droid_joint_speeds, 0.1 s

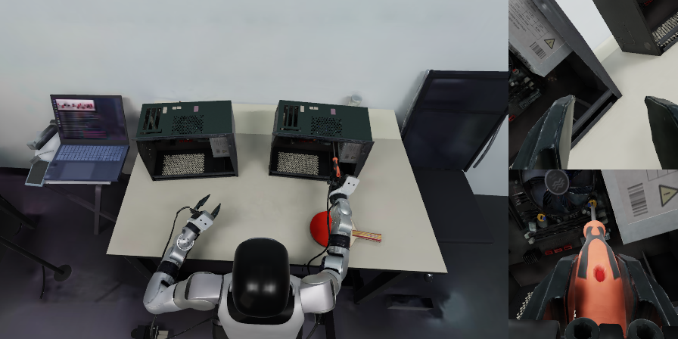R joints -40 -28 -11 28 42 15 4, 465 -264 152, 100 -1 -4, -3 -94 -33, 22. L joints -1 52 -10 -3 -14 -21 -6, 327 176 124, 88 -47 0, -39 -73 -57, 45. Camera -165 13 1047, 57 2 -82, 6 -100 1

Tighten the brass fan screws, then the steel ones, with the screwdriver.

[-0.06, 0.30, -0.49, 0.00, 0.64, 0.28, -0.14, 1.00, 0.00, 0.00, 0.00, 0.00, 0.00, 0.00, 0.00, 0.43]
